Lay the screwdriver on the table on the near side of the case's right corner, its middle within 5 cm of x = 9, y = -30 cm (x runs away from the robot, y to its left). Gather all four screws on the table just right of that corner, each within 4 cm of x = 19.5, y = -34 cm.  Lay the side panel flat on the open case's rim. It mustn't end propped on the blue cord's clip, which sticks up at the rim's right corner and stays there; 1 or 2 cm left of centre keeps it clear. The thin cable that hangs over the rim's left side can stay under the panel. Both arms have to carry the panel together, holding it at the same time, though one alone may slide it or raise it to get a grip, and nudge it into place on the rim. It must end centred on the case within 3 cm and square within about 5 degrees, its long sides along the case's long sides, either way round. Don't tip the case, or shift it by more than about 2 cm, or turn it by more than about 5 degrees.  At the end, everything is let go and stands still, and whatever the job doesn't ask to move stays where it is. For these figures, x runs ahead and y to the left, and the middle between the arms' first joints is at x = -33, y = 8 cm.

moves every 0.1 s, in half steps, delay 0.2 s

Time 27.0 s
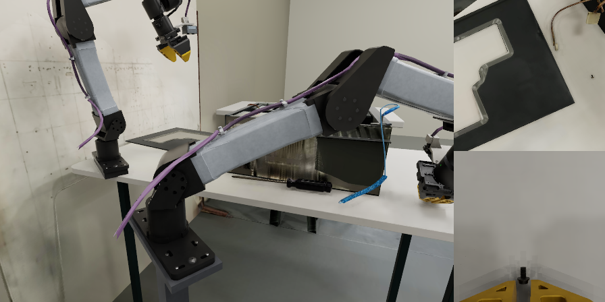C518 R612571385515583554594505467004 L460494490539588527555501416093

R499520507
R499520507
R499520507
R499520507
R499520507
R499520507
R499520504
R497516503
R497516500
R496516499
R496516499
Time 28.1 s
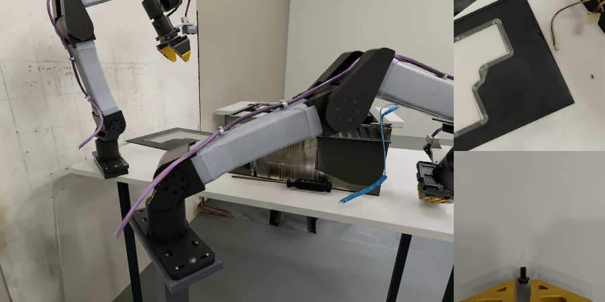C518 R612571386515582556594505467004 L460494490539588527555501416093

R496516499
R496516499
R496516499499500504514
R496516499499500504511
R497516497497500503506
R497516495
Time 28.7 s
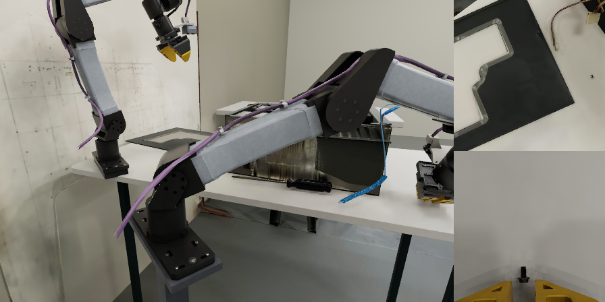C518 R612571387515581557594505467012 L460494490539588527555501416093

R497516495
R497516495
R497498495
R497480495496500499500
R497454495497500495500
R500430494498500490500
R498406496498500487500
R501380496497500482500
R493364481499516483500
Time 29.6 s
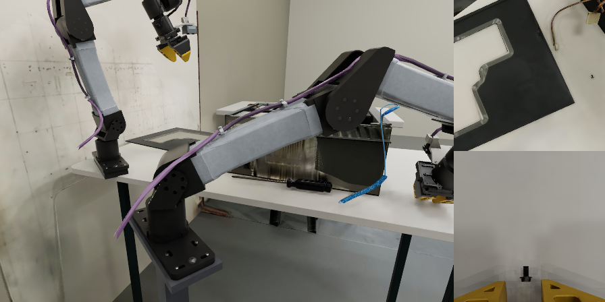C518 R612571387515581557594506468016 L460494490539588527555501416093

R484358464501532487500
R474370445498540487500
R480382432493542483500
R484398424489540482500
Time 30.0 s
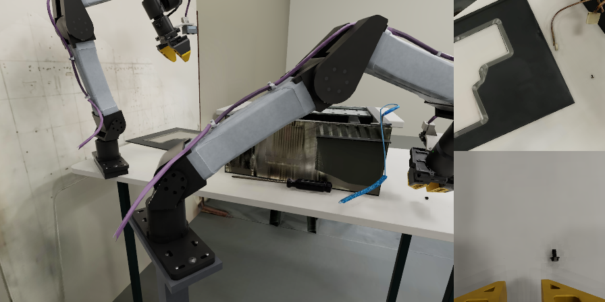C518 R605562386516581556592509462016 L460494490539588527555501416093

R478412419485538484500
R468420421482536484500
R459424426481534486500
R451424438482530484500
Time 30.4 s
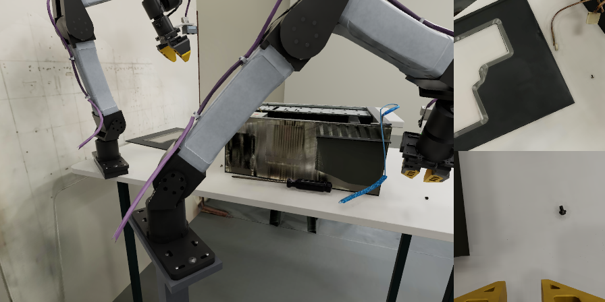C518 R597554379523583550585509447016 L460494490539588527555501416093

R448424447482528484500
R445430451484526485500
R444434464485524487500
R439440478487522488500
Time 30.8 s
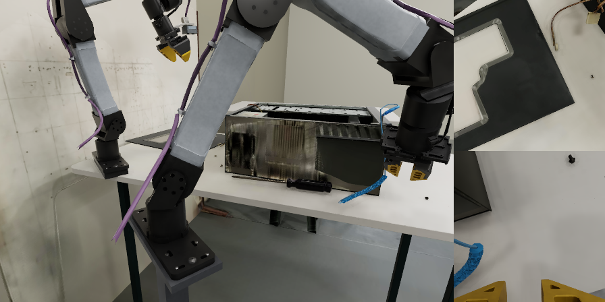C518 R584550373527587542578506438016 L460494490539588527555501416093

R438444488487520488500
R435446501489516488500
R436448513491514486500
R439452515492512488500
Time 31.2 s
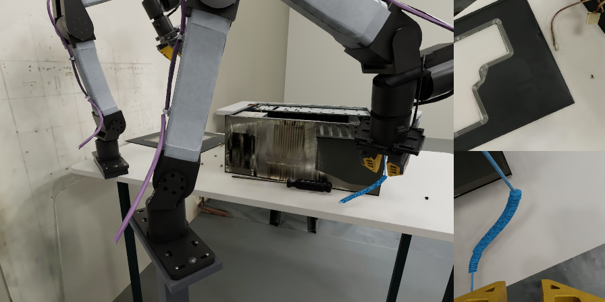C518 R572547372528589536572505431016 L460494490539588527555501416093

R440456519492510488500
R442458521492510488500
R445462520494510489500
R465464509495510488500
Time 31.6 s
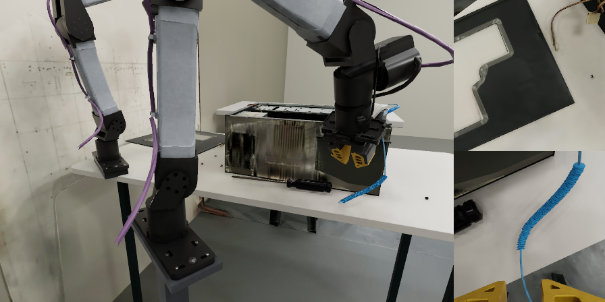C518 R559545377527590534571505430016 L460494490539588527555501416093

R473466503495510488500
R476470500495508488500
R476472503495506488500
R480468501495506488500
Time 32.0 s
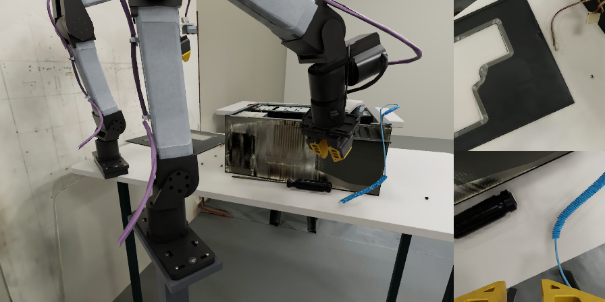C518 R551544382527590534571505430016 L460494490539588527555501416093

R489468498495506488500
R491470495495508488500
R490474494496506489500
R488474492496506489500
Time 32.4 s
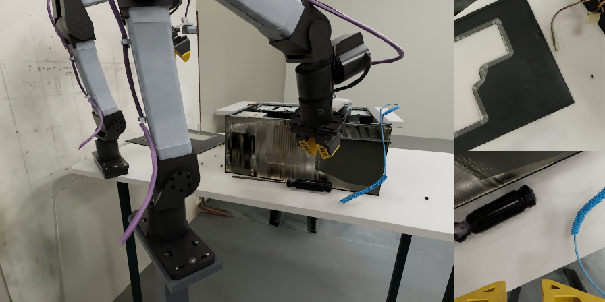C518 R546543385527590534571505430016 L460494490539588527555501416093

R491472492496506489500
R493470493495506488500
R496472489495506488500
R499474486495506488500
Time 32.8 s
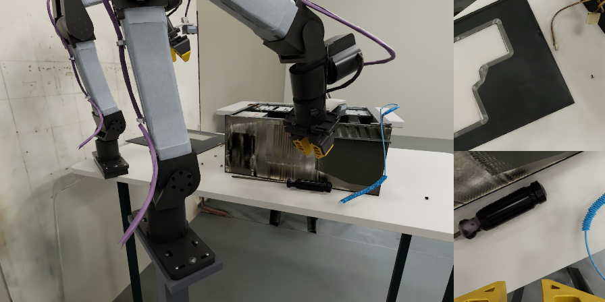C518 R544543387526590534571506430016 L460494490539588527555501416093

R503474481495506488500
R505474483495506488500
R505474483495504488500
R505474483495504488500
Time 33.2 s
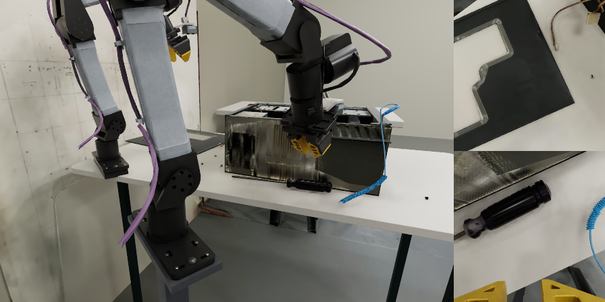C518 R543543387526590534571506429016 L460494490539588527555501416093

R505474483495504488500
R505474483495504488500
R505474483495504488500
R505476486496504489500
R502486489497504495500
R501498493
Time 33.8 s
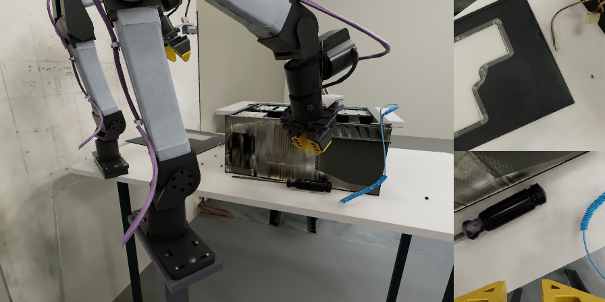C518 R544541386530589534570503429016 L460494490539588527555501416093

R500502494
R500502497
hold
hold
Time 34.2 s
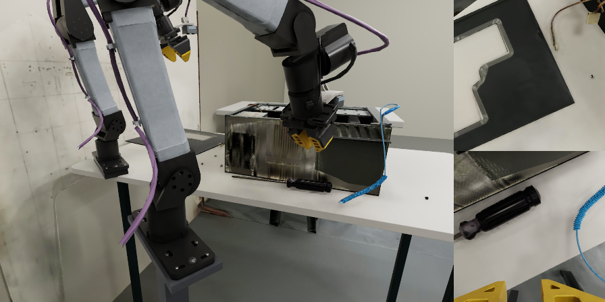C518 R544540386532589532570501428016 L460494490539588527555501416093

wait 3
R475502513499498501500
R449502530
R430502543500494503500
R423500544503496503505
R428500543503498503505
R427504540503500503500
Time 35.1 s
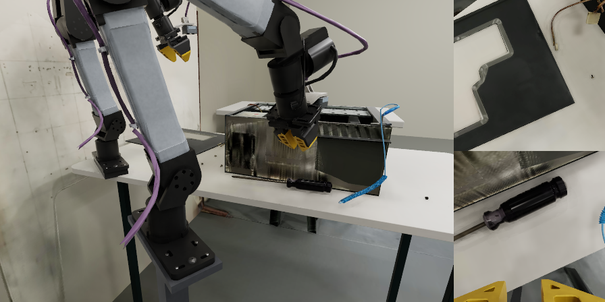C518 R536541391529590533573502431016 L460494490539588527555501416093

R429504541503498503500
R430504540504498501500
R433504540504500501500
R433504540504500501500
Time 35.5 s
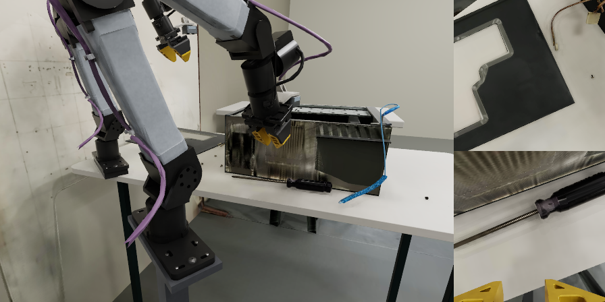C518 R523541398526590536576503435020 L460494490539588527555501416093

R435502544507500501500
R438500544507498501500
R438500546510498501500
R439498551510498501500
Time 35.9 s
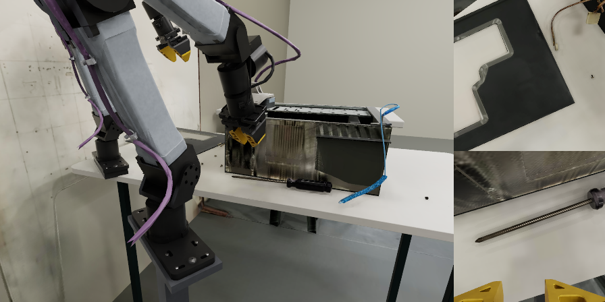C518 R508543406521590538580506440020 L460494490539588527555501416093

R441496552513498501500
R443494556513500501500
R441494560514500502500
R443498562513500501500
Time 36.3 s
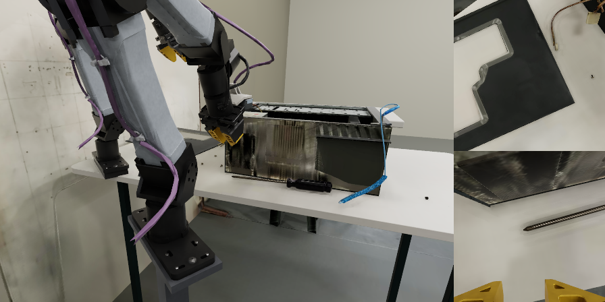C518 R497543411517590541583509445020 L460494490539588527555501416093

R445498569511502502500
R447492576513504501500
R450486581514504502500
R459474597518506500500
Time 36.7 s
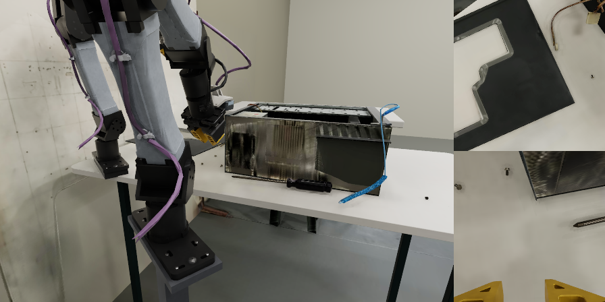C518 R484546418513590541585511449020 L460494490539588527555501416093

R467472610518510497500
R470476612517510496500
R484484614512512495500
R500492615511516494500
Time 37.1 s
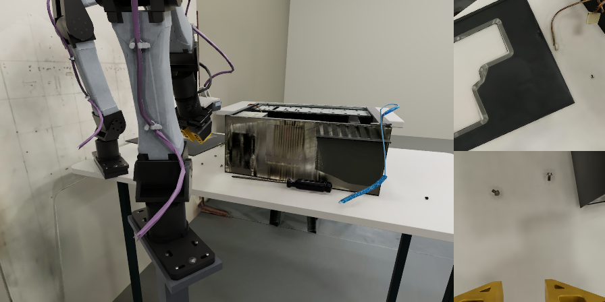C518 R477546427512590542585512449020 L460494490539588527555501416093

R511494614509516492500
R519506608508516491500
R526514603504516490500
R532520600502516491500
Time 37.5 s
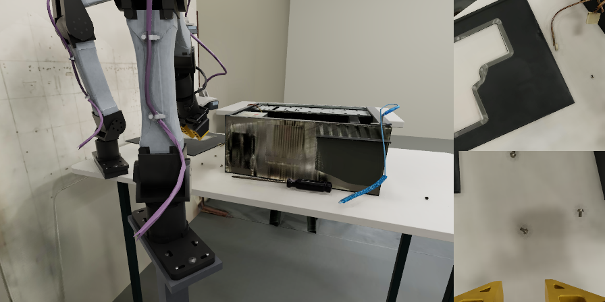C518 R476548442516590541582511444020 L460494490539588527555501416093

R535526590499516492500
R537528573497514492500
R540528557495514493500
R537526543494512492500
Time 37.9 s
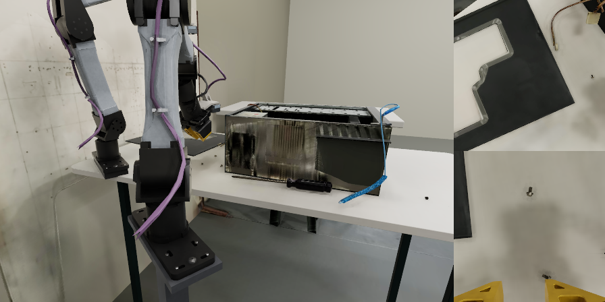C518 R478553455520590538579507440020 L460494490539588527555501416093

R530526532493510493500
R527524524491508495500
R525524520493508496500
R524522516493508496500
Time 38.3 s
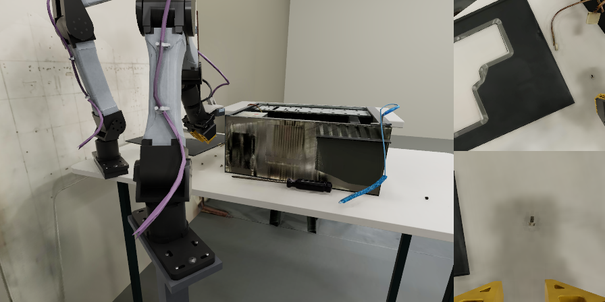C518 R481557461523591535577505436020 L460494490539588527555501416093

R521518513494506495500
R519518514494504495500
R519518514494504495500
R521522516493506496500
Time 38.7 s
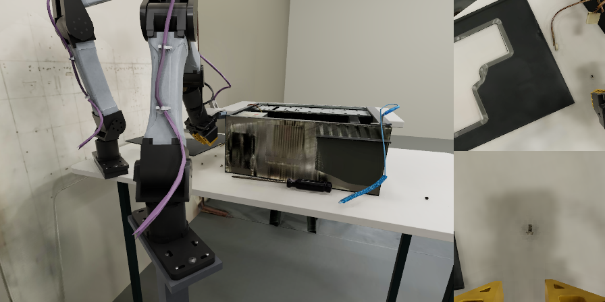C518 R483559462524592531576503435020 L460494490539588527555501416093

R519520512493506496500
R518514510496504496500
R516510506496504496500
R515508508
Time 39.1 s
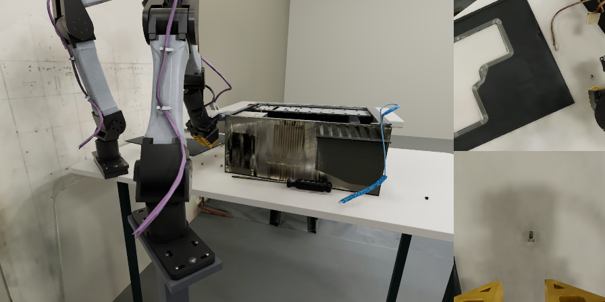C518 R483561464524592530575502434020 L460494490539588527555501416093

R515508508
R516508509
R515508508
R513508506
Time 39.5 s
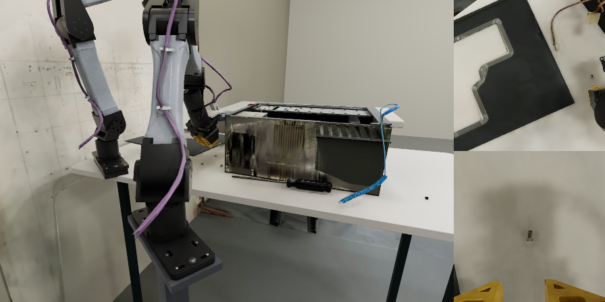C518 R484561464524593529575501434020 L460494490539588527555501416093

R510506504
R512504505
R510504504
R509506505
R509506505
R510504506
R509504505
R509504505
R509506505
R510506504
R510506504
R510506504
R509506505
R510506504
R509504505
R507504504
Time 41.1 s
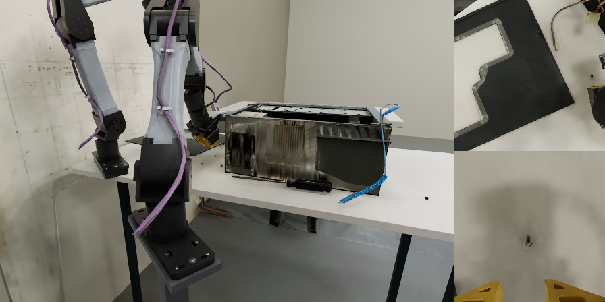C518 R484562464525593528574501433020 L460494490539588527555501416093

R507504504
R507504504
R507504504
R513520509497502497500
R521536513494504498500
R525544517493506499500
R526544515493506499500
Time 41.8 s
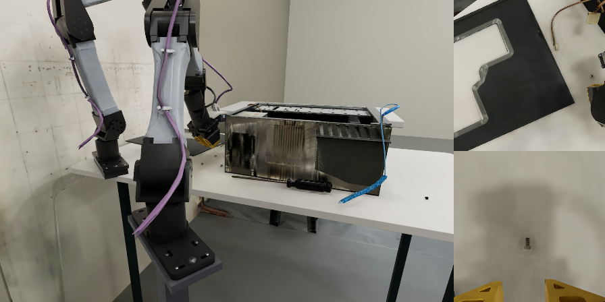C518 R485563465525593527574500433020 L460494490539588527555501416093

R519534514496504499500
R515524513
R509520511
R508516512499502499500
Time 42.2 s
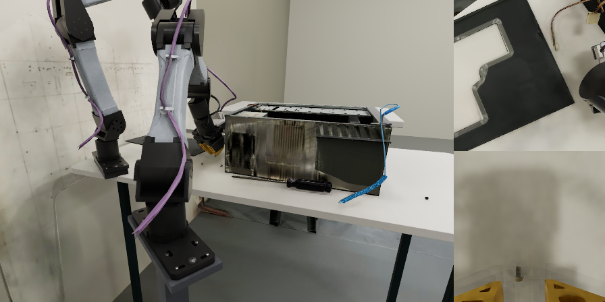C518 R488569466526594523572497431020 L460494490539588527555501416093

R507522514
R507528514497500497500
R506528505
R506526502
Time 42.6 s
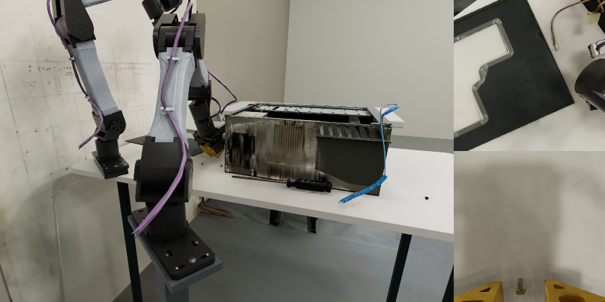C518 R488571467526594522572497431020 L460494490539588527555501416093

R504526498496500499495
R504526498494500500495
R504526498494500500494
R504526496494500500494
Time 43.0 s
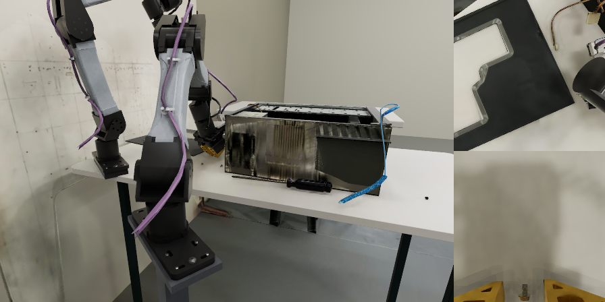C518 R489571468526594523572497431017 L460494490539588527555501416093

R504526493494500500495
R504526493494500500495
R504526493494500500495
R505526491493500499495
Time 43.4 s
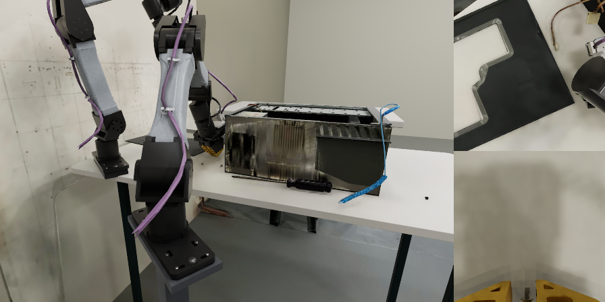C518 R489571469526594523572497431008 L460494490539588527555501416093

R505526491493500499500
R505526491493500499500
R505526491493500499500
R504508490496500499507
R502488489499500499500
R498462485
R495436482
R493438483
R495440488
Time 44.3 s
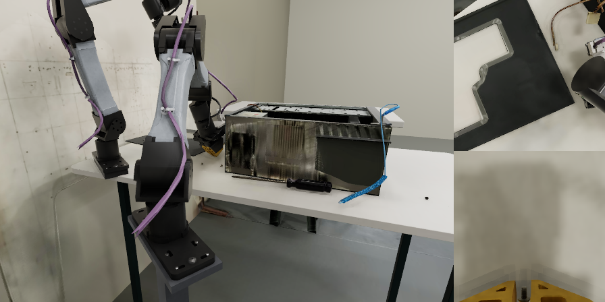C518 R489571468526594523572497431004 L460494490539588527555501416093

R496440502507500498500
R496440510511500499500
R495440512511500499500
R495440514514500499500
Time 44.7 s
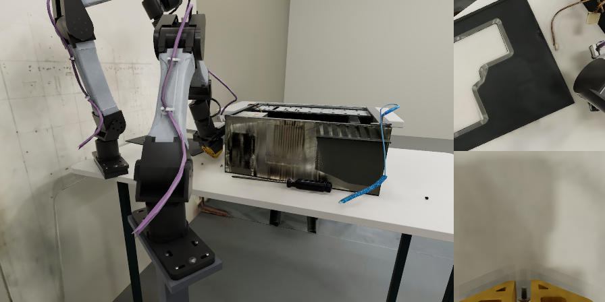C518 R489571465526595517572493431004 L460494490539588527555501416093

R495440514514500499500
R497440516514500499500
R497440516514500499500
R497440516514500499500
R495440514514500499500
R497440516514500499500
R495444514514500499500
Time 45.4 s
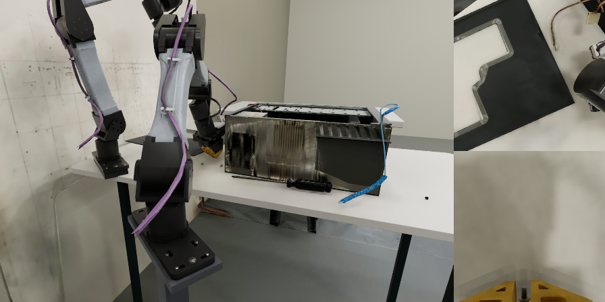C518 R489571465526595517572493431004 L460494490539588527555501416093

R497454513511500499500
R496460510508500499500
R496460510508500499500
R495460512508500499500
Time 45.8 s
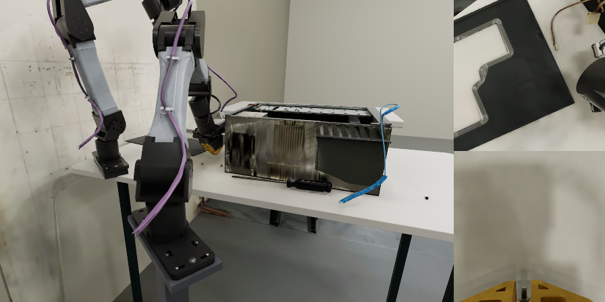C518 R489568465526595519572494431004 L460494490539588527555501416093

R496462510508500499500
R496464510508500499500
R495464509508500499500
R495464509508500499500
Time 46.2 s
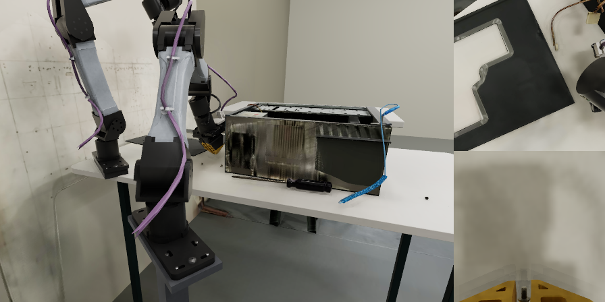C518 R489568465526595519571494430004 L460494490539588527555501416093

R496464510508500499500
R496464510508500499500
R496464510508500499500
R496464510508498499500
R485432492521498492500
R476400476532496485500
R464380444537496485500
R452374439540494488500
R458400439537494495500
R471430437527494500500
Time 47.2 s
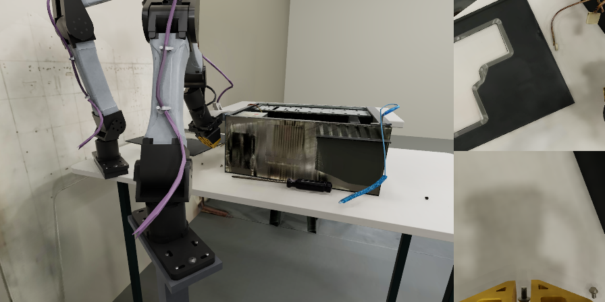C518 R485555455531591528573496431004 L460494490539588527555501416093

R481454437520496502500
R486466434516494503500
R487468430516492506500
R490470430516492506500
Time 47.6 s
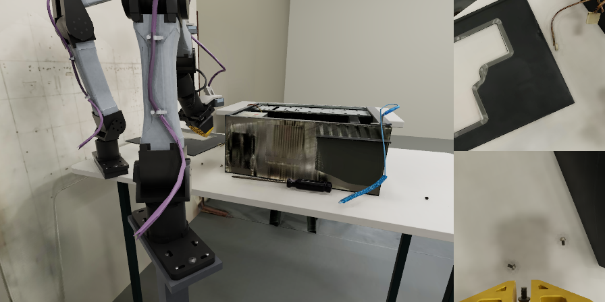C518 R482547445531588535574501433004 L460494490539588527555501416093

R501476432515490508500
R514482433512490508500
R520490435506488508500
R536492438505490507500
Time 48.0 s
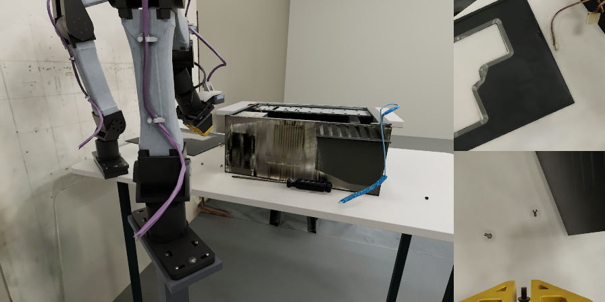C518 R483543432529587539574505433004 L460494490539588527555501416093

R542494441502488504500
R543500439499486504500
R547502443496486504500
R549502447495486503500
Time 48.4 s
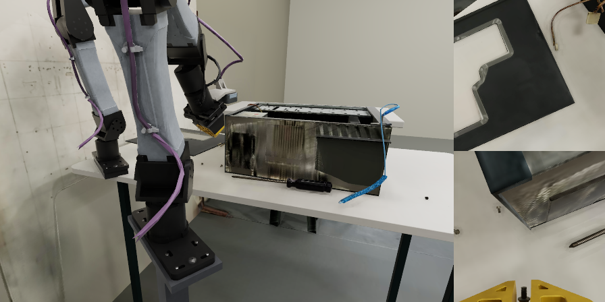C518 R491541422529587541573508432004 L460494490539588527555501416093

R548502452495484503500
R547502453496484502500
R548500454497484503500
R547500459497484503500
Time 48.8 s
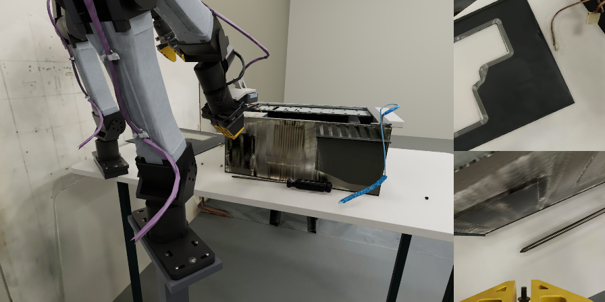C518 R503540413529588538571507430004 L460494490539588527555501416093

R550500461500482503500
R550498467503482503500
R551494473504482501500
R552494477506482502500
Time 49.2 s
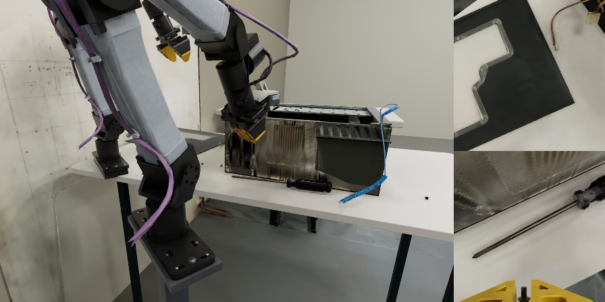C518 R515541404529589534569505428004 L460494490539588527555501416093

R558490479507480501500
R563486483511482499500
R564484485513480498500
R564484485514480496500
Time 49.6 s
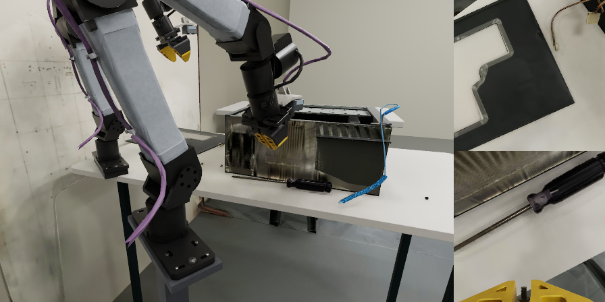C518 R526542395528591531568505426004 L460494490539588527555501416093

R564484487514480493500
R567484487515480492500
R572484488515480492500
R576482487516482490500
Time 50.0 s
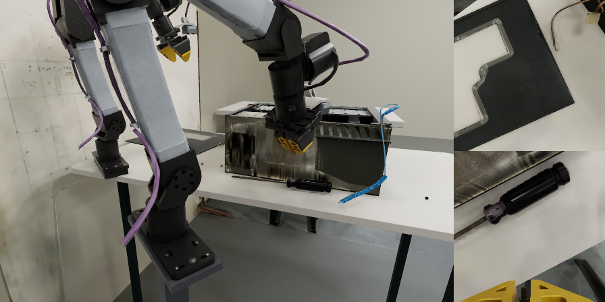C518 R538543387526591532567507426004 L460494490539588527555501416093

R579484487516480488500
R579484487516480488500
R579486489518480486500
R583486491518480486500
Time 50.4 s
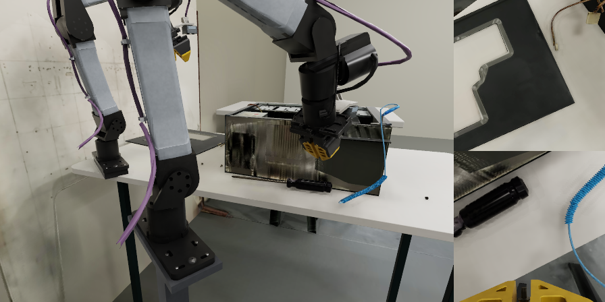C518 R550544380525591534568509427004 L460494490539588527555501416093

R586488490519478485500
R585488492519478485500
R585494495519478485500
R586496499522476484500
